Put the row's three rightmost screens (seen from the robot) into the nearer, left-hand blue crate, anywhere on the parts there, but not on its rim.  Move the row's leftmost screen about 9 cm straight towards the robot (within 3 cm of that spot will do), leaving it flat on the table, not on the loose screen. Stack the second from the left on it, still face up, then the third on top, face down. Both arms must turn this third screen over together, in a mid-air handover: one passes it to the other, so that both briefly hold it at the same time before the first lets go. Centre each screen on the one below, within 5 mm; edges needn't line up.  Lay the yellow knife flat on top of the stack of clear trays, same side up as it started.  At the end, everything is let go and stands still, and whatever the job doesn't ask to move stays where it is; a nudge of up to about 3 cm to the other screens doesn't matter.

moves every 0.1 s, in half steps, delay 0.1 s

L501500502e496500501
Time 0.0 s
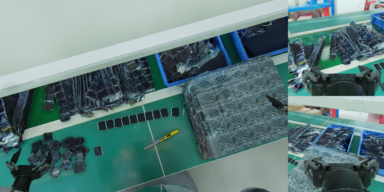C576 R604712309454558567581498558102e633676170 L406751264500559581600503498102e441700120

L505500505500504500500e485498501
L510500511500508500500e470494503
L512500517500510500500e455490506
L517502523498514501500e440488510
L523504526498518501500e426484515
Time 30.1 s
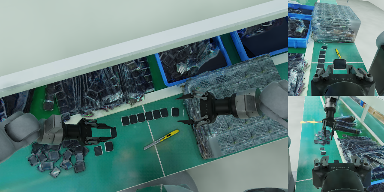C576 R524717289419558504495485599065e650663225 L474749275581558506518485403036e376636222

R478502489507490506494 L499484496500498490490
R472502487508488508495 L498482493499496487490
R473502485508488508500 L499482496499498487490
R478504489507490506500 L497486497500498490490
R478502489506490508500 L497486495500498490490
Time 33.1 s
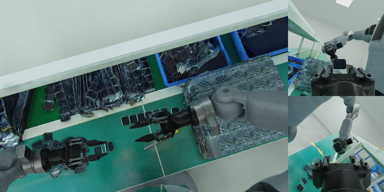C576 R491716269405509469473424559053e636662269 L473718260598487518514470406036e368658196

R477500484513488515500e460494554 L499486494500498490490
R486504488508492508500 L499494496499500494490
R487502493506492508500
R486500490508492510500e469496536 Le501510488
R482500489510492511500e464490541 Le499510485
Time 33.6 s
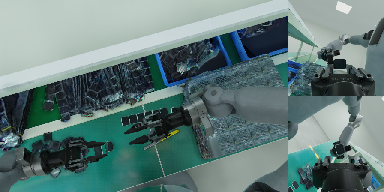C576 R487715266407502462478416550050e629663277 L473715259596481519512469406036e368659197

R486504488510492509500
R489502493506494508500
R489500495504494507500e468490529
R489500493506494508500e463480534
R489504493507494506500
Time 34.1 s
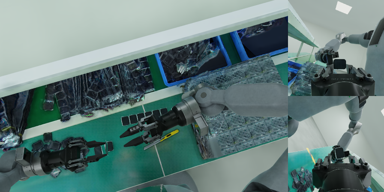C576 R483715263410497456483411541050e621661285 L473715259596481519513469406036e368660196

R491504494505494505500
R491502496505496505500
R491500496505496505500e465476527
R493500496505496505500e458468531
R493504494507494504500
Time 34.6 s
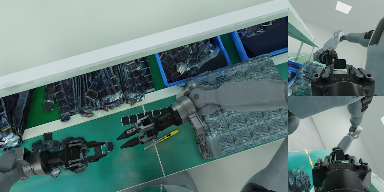C576 R481715262412494453486408538050e615660290 L473715259596481519513469406036e368660196

R497504497
R494500499503498503500e471482518
R493500496505496505500e462478522
R493504494505494503500
R493504496505496505500
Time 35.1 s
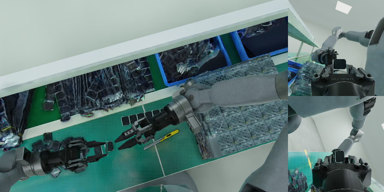C576 R480715261414493449488406533050e608655295 L473715259596481519513469406036e368660196

R491500496505496505500
R493500496503496505500e463480518
R496498499e468476515
R500506498
hold
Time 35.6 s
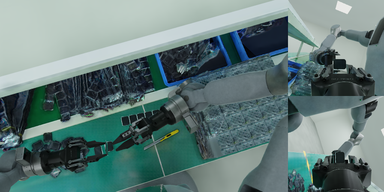C576 R478715260416491446491405530050e602654298 L473715259596481519513469406036e368660196

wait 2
R494500501
R490500500
R488500499
R488500499e471480511
R488500497e466476512
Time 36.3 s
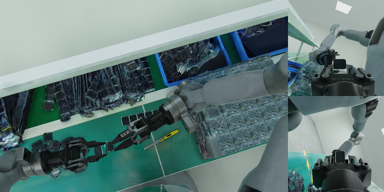C576 R477715260416491447491405530050e600653299 L473715259596481519513469406036e368660196

R490502498
R490500500
R490500500
R490500498e476484507
R492500498e474482506
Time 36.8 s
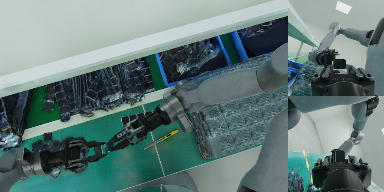C576 R474715260416491447491405530050e594651301 L473715259596481519513469406036e368660196

R492502498
R492500500
R490500500
R490500500
R490500500e476486505
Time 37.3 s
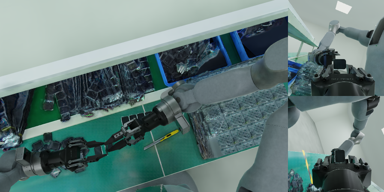C576 R472715259416491446490405530050e590649302 L473715259596481519513469406036e368660196

R494500499500502498468e481486504
R499502498500500498468
R502502499500500500477
R502500500500500500490
R500500498500500500490
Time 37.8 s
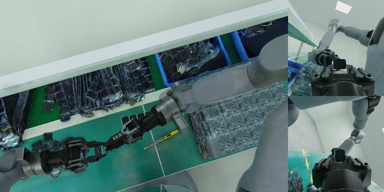C576 R471715259416492447490405530028e588648303 L473715259596482519513469406036e368660196

R500500500500500500490
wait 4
L500500500500500500517
L500500500500500500517
L500498500500500500514
L500498500500500500505
hold
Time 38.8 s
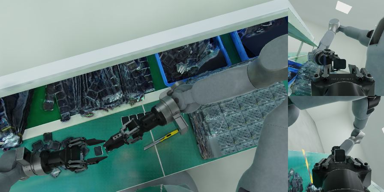C576 R471715259416492447490405530028e588648303 L473715259596482519513469406051e368660195

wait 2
R506502499 L490500498
R510502500499500498490 L478502497
R512502503 L469504499
R510502502499502498490 L467504498500498502500
R508502502e490484500 L477502501
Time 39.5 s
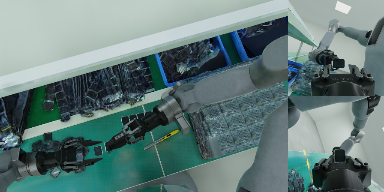C576 R473716260415492447489405531028e589647303 L469716258597482519512469406051e369660192

R503508503499502494490e481480502 L477502501499496504500
R500516502498504491490 L474504498499496506500
R500518502498504489490 L469504499499494506500
R502518500497504489490 L471502501499494506500
R501516502498504489490 L471502499499496506500
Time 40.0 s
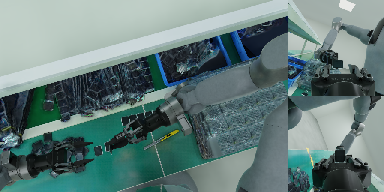C576 R473719261413497450484407533028e587644303 L462717258596486522517468407051e370661182

R500518500497504489490e481484502 L469504499499496504500
R500516502496504491490e479482501 L469504501501494504500
R500518500498504489490 L469506499498494508500
R499520504499506487490 L471504499498492510500
R500520502497504487490 L471504501498492510500
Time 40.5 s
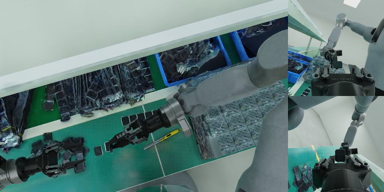C576 R473723262411504454477410536028e584641303 L455718257596492527523467408051e372663171

R501522502497504487490 L471504501498492510500
R501522502497506487490 L471504501498492510500
R502516500497504489490 L477502501498494508500
R500516498496504491490 L477502501498494508500
R500520502497504489490 L473504500498492508500
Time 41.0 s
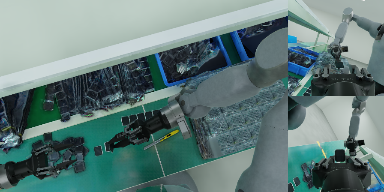C576 R473728262410512458469414540028e582638302 L448719257594501533531467411051e377666159

R501522502497504487490 L471506499496492509500
R501522502497506487490 L471506499496492509500
R500522502497506487490 L471504501498492510500
R500518500497504489490 L476506498498494508500
R500520502497504487490 L479504501498494508500
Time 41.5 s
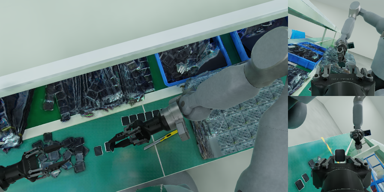C576 R473733263410521462462419544028e579636302 L441721257592509539540468414051e381666152

R501528502496506483490 L478504499496494507500
R501530502496506483490e496494499 L476504498496492507500
R501528502496506483490e504498499 L476504498498494508500
R499526506495508485490 L485502501
R497526503495508485490 L496500501
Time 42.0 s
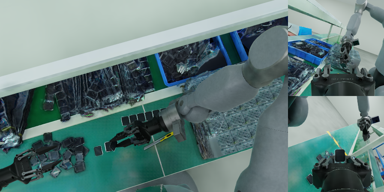C576 R473741265412533466454427550028e577634302 L435722256589516543546468417051e384666147

R500528502496508483490
R501528502496506483490e502498499
R501530502496506483490e510504500
R497526505496508483490
R498526501496508483490
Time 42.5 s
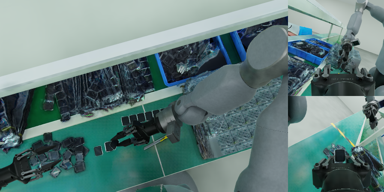C576 R474748266416545471447437557028e575633302 L435722256589516543546469417051e384666147

R500526502495506485490e498502501
R500528502496506483490e508510502
R496528507496508483490
R497524505495508485490
R499528504495506485490
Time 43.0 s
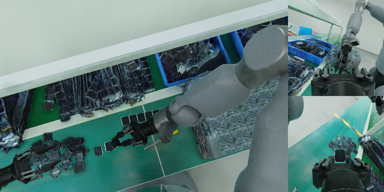C576 R474756267422557474442449563028e573634303 L435722256589516543546469417051e384666147

R499528504496506483490e505516505
R499530506496508483490e513520505
R495526505494510484490
R497528505495508485490
R497528505496506483490e499518506
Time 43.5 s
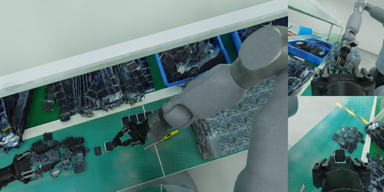C576 R474763269430567477440461570028e572636304 L435722256589516543546469417051e384666147

R499528504496506483490e507524506
R494524507495508485490
R497528505495508485490
R497528505496506483490e494526507
R499528504496506483490e502532507
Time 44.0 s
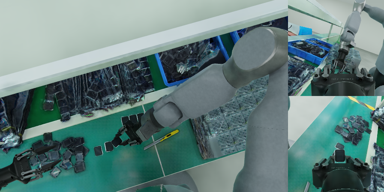C576 R474771270440577478439474575028e569640305 L435722256589516543546469417051e384666147

R494524507495508486490
R497524505495508486490
R497518505497506489490
R497516503498504491490e507530504
R499518504498504489490e513536505
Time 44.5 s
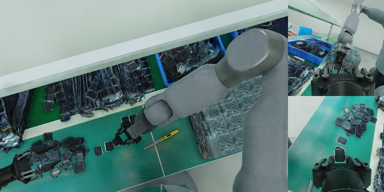C576 R474777271450584478441485579028e567645306 L435722256589516543546469417051e384666147

R498516501496504491490
R495512503498504493490
R497514503498504491490
R498512501498504491490e505528503
R497510503499502494490e512530503
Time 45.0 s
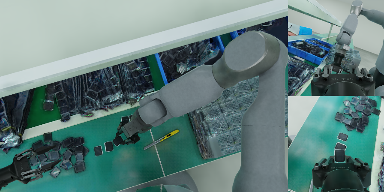C576 R475780272456587478442491581028e567650307 L435722256589516543546469417051e384666147

R496508501497504495490
R498510501497504495490
R498506501
R500506500499500496490
R500508502499502496490e502518500
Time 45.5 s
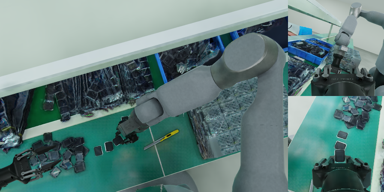C576 R474782272459588477444495583028e568654307 L435722256589516543546469417051e384666147

R498510501499502496490e504522501
R500510502498504493490
R498510501499504494490
R496510501499502496490
R498510501498502493490
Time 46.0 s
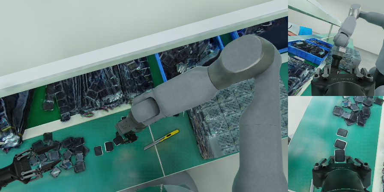C576 R475785272463590477446498584028e567656307 L435722256589516543546469417051e384666147

R499506504
hold
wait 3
R497502497
R493502496
R491502496
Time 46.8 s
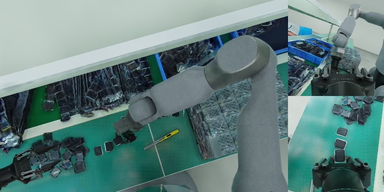C576 R474786272465591477446501584028e565657308 L435722256589516543546469417051e384666147

R491502496
R491504496
R491504496
R490502498
R490502498
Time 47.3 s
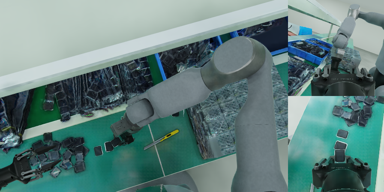C576 R472787271465591477446501584028e563659308 L435722256589516543546469417051e384666147

R488502497
R491502496
R490502498
R490504498
R490504498
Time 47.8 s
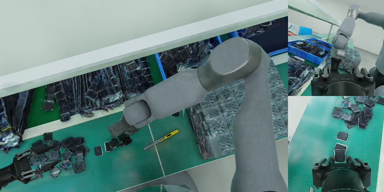C576 R470787270465591477446501584028e561660308 L435722256589516543546469417051e384666147

R491502496
R490502498
R490502498
R490504498
R491502496
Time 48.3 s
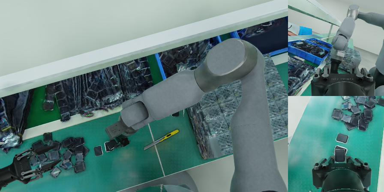C576 R468788269465591477446501584028e559661308 L435722256589516543546469417051e384666147

R491502496
R488502497
R488504497
R490502498
R494506499
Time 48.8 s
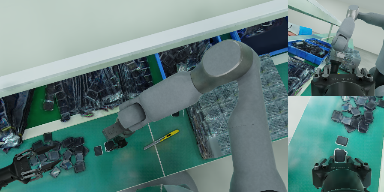C576 R466789268465591477446501584028e557662307 L435722256589516543546469417051e384666147

R498508501
R500508502
R500508502
R500510500
R500510500
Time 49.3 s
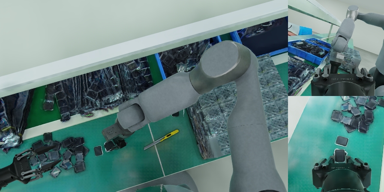C576 R465790267465591477446501584028e556663307 L435722256589516543546469417051e384666147

R500500500
hold
R500500500
R502498500
R502496500
R502498500
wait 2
R501498502500500500514
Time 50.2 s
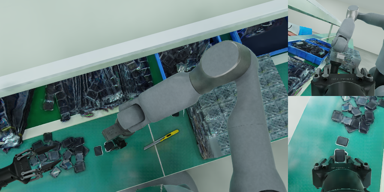C576 R465790267465591477446501584028e556663307 L435722256589516543546469417051e384666147

R501498502500500500514
R501500502500500500511
hold
hold
hold
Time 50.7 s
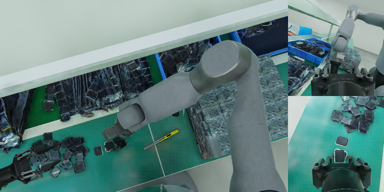C576 R465790267465591477446501584040e557663307 L435722256589516543546469417051e384666147

hold
R504482501500502500500
R506464501500504500500
R510466509500506500500
R515478514502506500500
R523486516502506499500
R523488514e515474499
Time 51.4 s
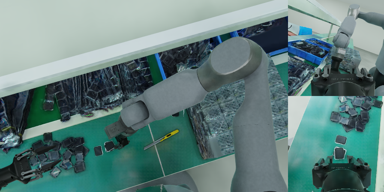C576 R468784269464591478450501587040e561659308 L435722256589516543546469417051e384666147

R523488516500504498500e515474499
R521490515500506498500
R521494513500506500507
R525498516502506500507
R526500519502506499505
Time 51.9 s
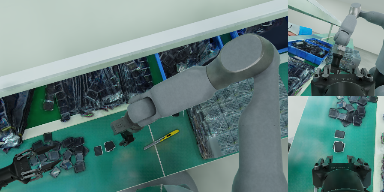C576 R474782273464591480454501589044e566655307 L435722256589516543546469417051e384666147

R525500516e513484497
R525500516500504498500e513482497
R526500519500506498500
R525500516
R518500512500504500500
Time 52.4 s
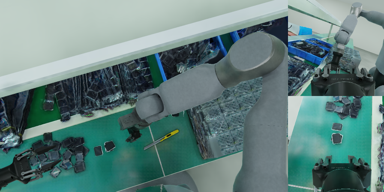C576 R481782278465592482458501591046e571652307 L435722256589516543546469417051e384666147

R518500512
R521500513500504500500
R525500516502506499500
R525500516502506499500
R525500516500506500500
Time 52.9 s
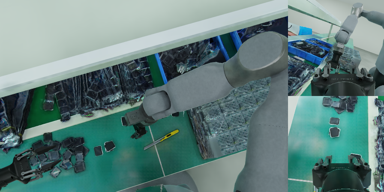C576 R485782281464592484461501592046e576651306 L435722256589516543546469417051e384666147

R524500518
R525500516500504498500e509482496
R518500512e499482498
R518500512502504499500
R521502513
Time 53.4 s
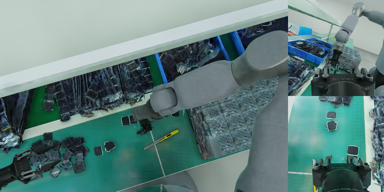C576 R491782285464592486465501594046e580648305 L435722256589516543546469417051e384666147

R525502516500506500500
R524502518500506500500
R525500516500506498500
R525500516
R525500516500504500500
